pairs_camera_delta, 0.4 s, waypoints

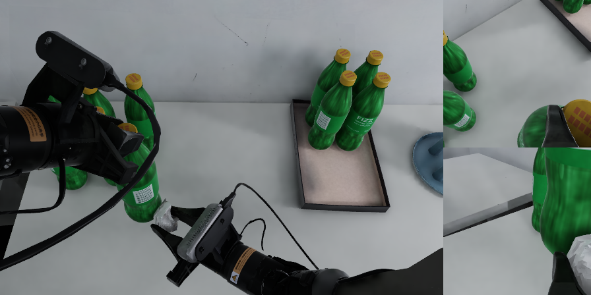R -88 117 595, -83 -35 44, 55 -68 49, 31. L -116 -15 441, 39 -5 92, 79 52 -31, 27. Camera 721, 5 -56 -83

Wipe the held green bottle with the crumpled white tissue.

R: position x=+6 y=-23 z=-38 rotation rx=+0.1 ry=+0.0 rz=+0.1 grip=-7 | L: position x=+2 y=+2 z=+0 rotation rx=-0.4 ry=+0.0 rz=-0.3 grip=-27
